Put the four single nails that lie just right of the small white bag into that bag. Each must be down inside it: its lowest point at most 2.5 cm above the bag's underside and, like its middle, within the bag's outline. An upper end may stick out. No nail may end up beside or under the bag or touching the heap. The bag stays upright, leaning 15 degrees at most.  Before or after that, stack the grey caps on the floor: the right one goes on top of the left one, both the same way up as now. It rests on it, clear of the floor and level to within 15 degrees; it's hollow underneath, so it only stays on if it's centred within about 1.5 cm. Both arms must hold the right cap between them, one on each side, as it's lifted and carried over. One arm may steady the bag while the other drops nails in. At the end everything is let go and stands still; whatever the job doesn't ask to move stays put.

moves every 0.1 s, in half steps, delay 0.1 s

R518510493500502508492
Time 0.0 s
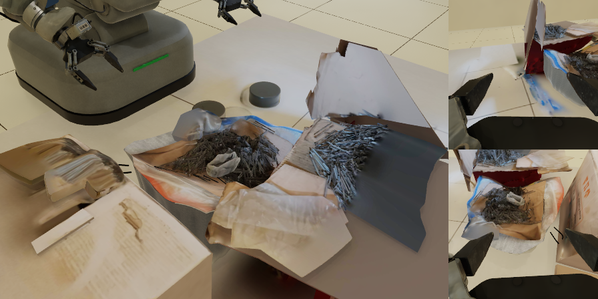C540 R435628469572559463456497410101e318574561 L525631570561527426422503437102e421577687

R538520487502504516492
R562518485502504521481
R569522484502506524485e492488299
R571516485500502520490e492432254
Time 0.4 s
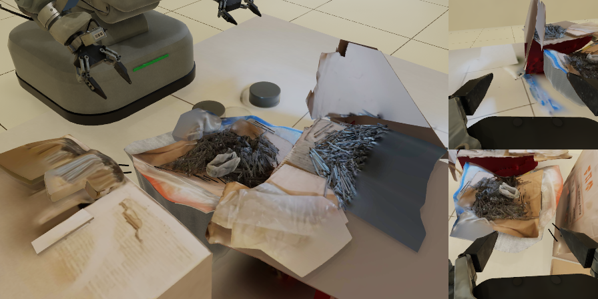C540 R442633465561568460451493413086e320580545 L525631570561527426422503437102e421577687

R561532489502502527485e530420235
R561536484502504530487
R556530480500502525490
R558526475499504524484e612496354
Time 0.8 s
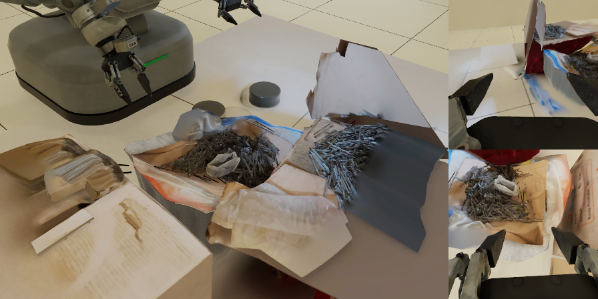C540 R455639462547579460450487415069e328570499 L525631570561527426422503437102e421577687

R561528472500506525486e629500368
R561526472500506525490e636490378
R566528464499506530485e657488382
R570532460499508535487e677488391
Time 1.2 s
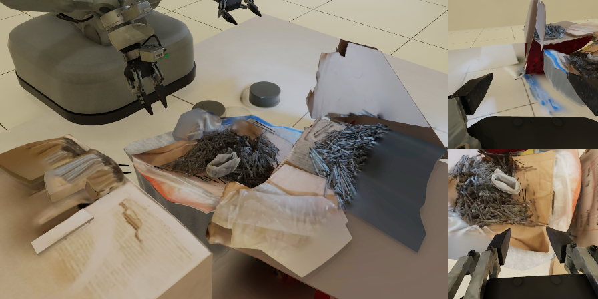C540 R464645460535585461449482416052e349571477 L525631570561527426422503437102e421577687

R567528460498508534491e667486412
R567526454496508535484e675478427
R565526454498508534486
R538520467497506523490
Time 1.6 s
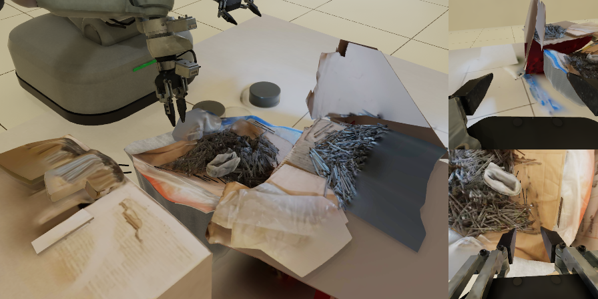C540 R477652456512591461450472418034e379569462 L525631570561527426422503437102e421577687

R536524466497506520487
R534536471502508524489e612462486
R534524474500506517492
R519520466496504507500
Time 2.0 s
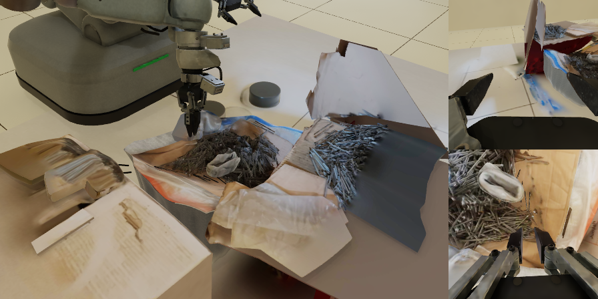C540 R485658452497592462452465420018e400565459 L525631570561527426422503437102e421577687

R510530476e530482498
R510530484e528478497
R508520480
R507516484
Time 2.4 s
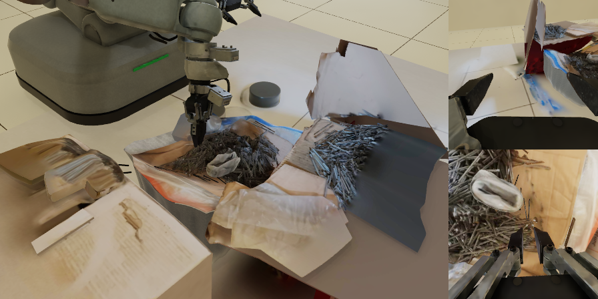C540 R488663448494592461452464420017e408561458 L525631570561527426422503437102e421577687

R504514490e521478498
R504514493e524468495
R504508487
R504510490
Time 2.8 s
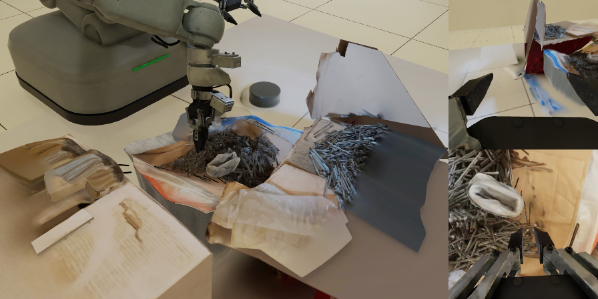C540 R489666446494592461452464420017e411558458 L525631570561527426422503437102e421577687

R504512493e523476500
R504510496e525466500
R501500490
R499498493
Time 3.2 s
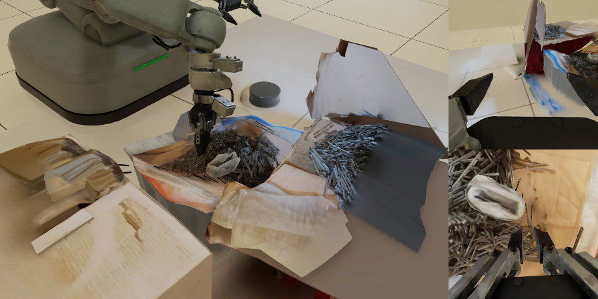C540 R490668445494592461452463420017e415555458 L525631570561527426422503437102e421577687

hold
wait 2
R490522496
R482542493500498500500
R479554485
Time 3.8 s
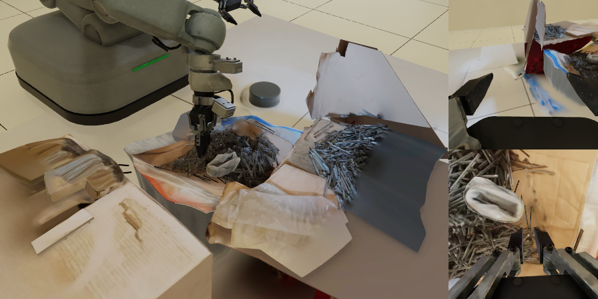C540 R489670444495592461452463420017e415554458 L525631570561527426422503437102e421577687

R486552478e518502504
R494540477e527492504
R496528482
R498520484
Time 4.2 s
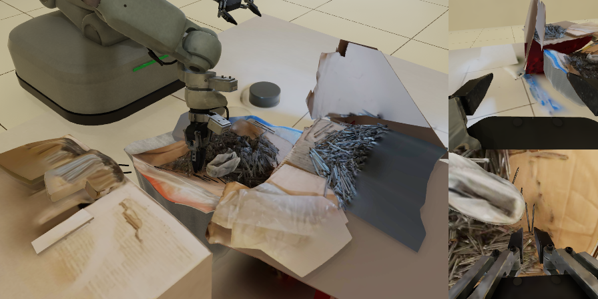C540 R487679441495592461452464420017e417556459 L525631570561527426422503437102e421577687

R498520490
R497514494e517490503
R497508497e514488503
R497506494
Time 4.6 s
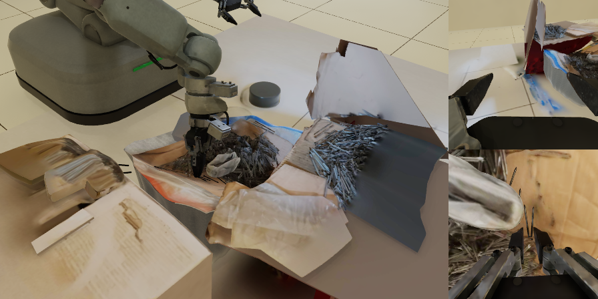C540 R487681440495592461452463420016e419555459 L525631570561527426422503437102e421577687

R497506497
R497506497
R497506497
R497506497
R497506497
R497506497500500500495
R497506497500500500495
R496506496500500500495
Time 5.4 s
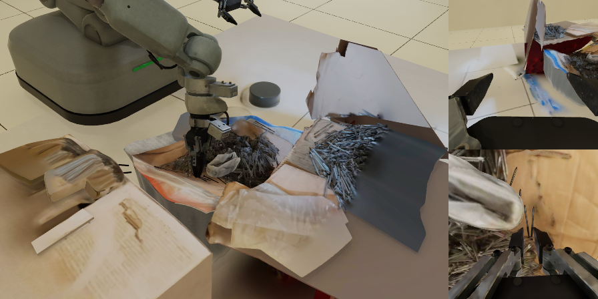C540 R487681440495592461453464420014e420555460 L525631570561527426422503437102e421577687

R494504494499500501494
R496504493499500501495
R494504492499500501495
R493504493499502501495
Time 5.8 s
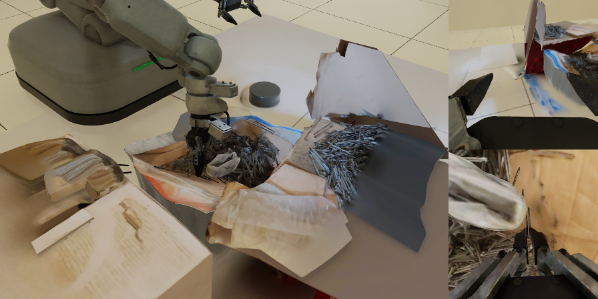C540 R488682441495592462453464419007e420555460 L525631570561527426422503437102e421577687

R493502493499502501495
R493502493499500501495
R493492496499500501506
R493482499
R494464500
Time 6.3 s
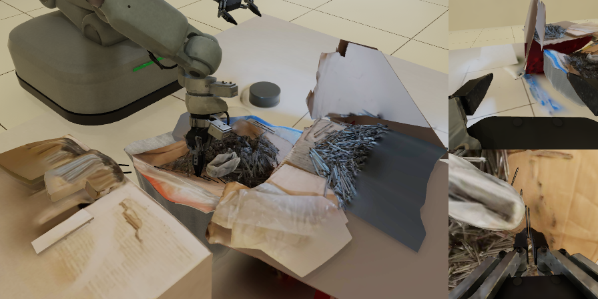C540 R487681440494592461453463420007e420554459 L525631570561527426422503437102e421577687

R503450506e500454494
R517440508504490499500e499438493
R526436508507478499500
R527456510516460498500
